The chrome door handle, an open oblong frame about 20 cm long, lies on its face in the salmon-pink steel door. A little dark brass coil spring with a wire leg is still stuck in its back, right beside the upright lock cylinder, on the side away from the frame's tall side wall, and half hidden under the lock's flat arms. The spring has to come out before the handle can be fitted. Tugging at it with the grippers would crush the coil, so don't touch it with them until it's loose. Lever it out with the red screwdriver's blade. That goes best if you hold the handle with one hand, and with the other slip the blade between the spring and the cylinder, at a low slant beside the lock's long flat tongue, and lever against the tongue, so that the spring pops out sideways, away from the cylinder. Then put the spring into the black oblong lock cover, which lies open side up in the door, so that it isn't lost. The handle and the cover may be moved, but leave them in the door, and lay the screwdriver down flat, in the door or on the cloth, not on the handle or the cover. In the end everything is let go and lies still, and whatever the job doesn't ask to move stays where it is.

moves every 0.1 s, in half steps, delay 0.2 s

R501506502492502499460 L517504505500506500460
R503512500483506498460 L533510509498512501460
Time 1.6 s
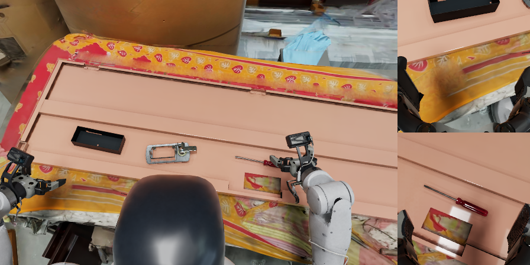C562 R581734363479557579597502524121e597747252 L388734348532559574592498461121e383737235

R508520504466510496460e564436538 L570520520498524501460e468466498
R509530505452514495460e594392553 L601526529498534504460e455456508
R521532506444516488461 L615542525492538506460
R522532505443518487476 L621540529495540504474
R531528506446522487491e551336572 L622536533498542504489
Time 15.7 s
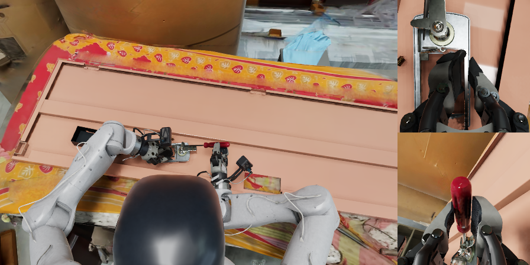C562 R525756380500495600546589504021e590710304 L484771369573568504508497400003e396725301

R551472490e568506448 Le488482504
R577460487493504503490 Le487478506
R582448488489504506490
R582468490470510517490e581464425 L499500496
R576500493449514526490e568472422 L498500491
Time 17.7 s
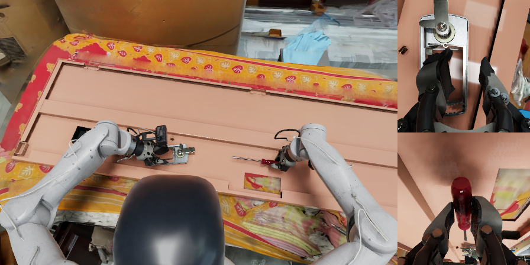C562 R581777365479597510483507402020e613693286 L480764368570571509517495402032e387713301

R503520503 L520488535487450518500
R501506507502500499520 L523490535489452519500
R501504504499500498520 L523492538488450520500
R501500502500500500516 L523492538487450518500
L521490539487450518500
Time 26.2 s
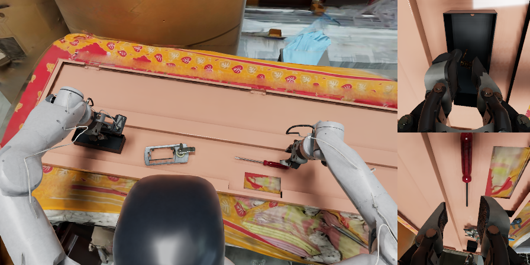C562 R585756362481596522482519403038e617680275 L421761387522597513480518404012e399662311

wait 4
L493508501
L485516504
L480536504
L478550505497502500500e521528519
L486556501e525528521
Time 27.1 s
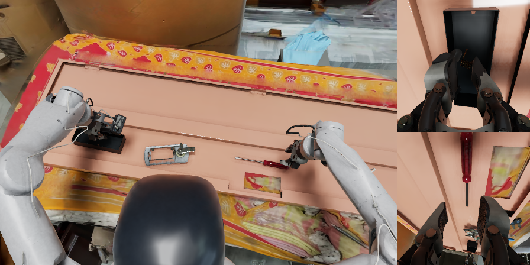C562 R585756362481596522482519403038e617680275 L419763388522597513479517404012e400664312

L490554500
L497540497
L499528498
L498512501
L500504500e510496502
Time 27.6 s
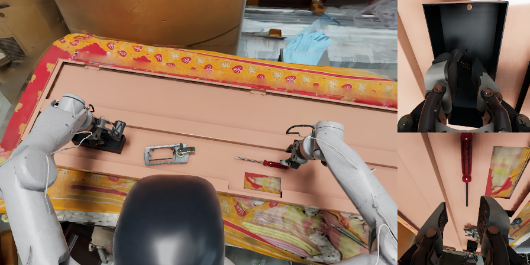C562 R585756362481596522482519403038e617680275 L417774388522597511479516404012e403670316

Le508494501
hold
hold
hold
L501498502502500499514
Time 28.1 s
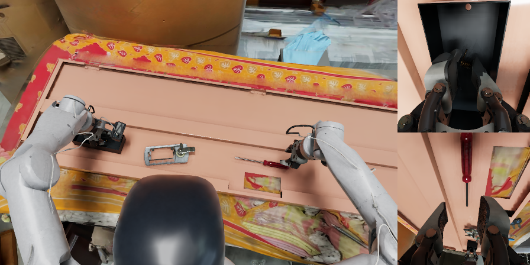C562 R585756362481596522482519403038e617680275 L417776388522597511479516404012e405671316

L501500502500500500508
hold
hold
hold
hold
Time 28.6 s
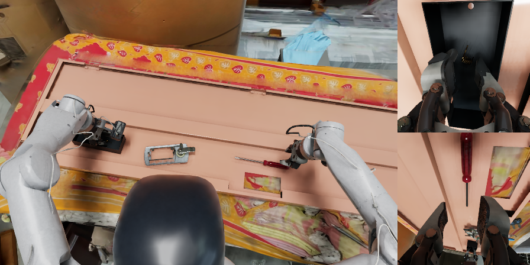C562 R585756362481596522482519403038e617680275 L417775388522597512479516404021e405670316

L502486499
L502472499
L503436500
L502412499
L509388492504500499540
L518378481503500500540e505408458
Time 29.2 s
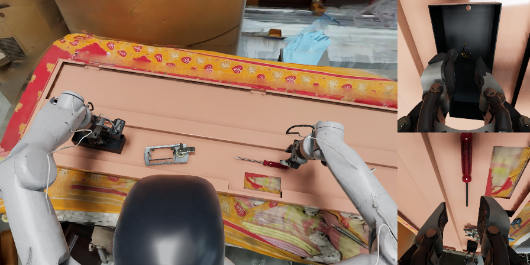C562 R585756362481596522482519403038e617680275 L418767387522597510479515403021e404665314

L516402482503500500528e515424467
L510434490503500500509
L501472492
L500490497
hold
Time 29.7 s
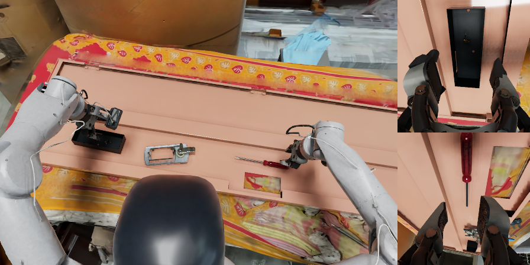C562 R585756362481596522482519403038e617680275 L421745384522597512479516404060e405650308

hold
hold
hold
hold
hold
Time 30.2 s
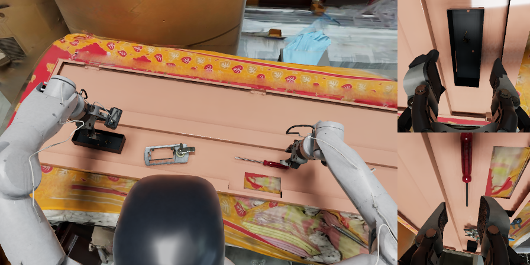C562 R585756362481596522482519403038e617680275 L421745383522597512479516404060e405649307

hold
hold
hold
hold
hold
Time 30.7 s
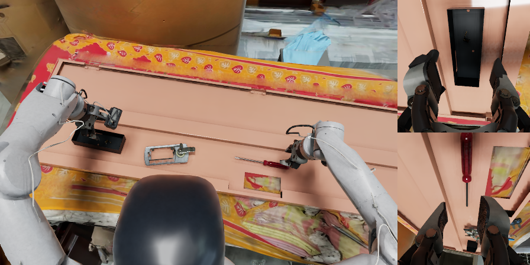C562 R585756362481596522482519403038e617680275 L421745383522597512479516404060e405649307

hold
hold
hold
hold
hold
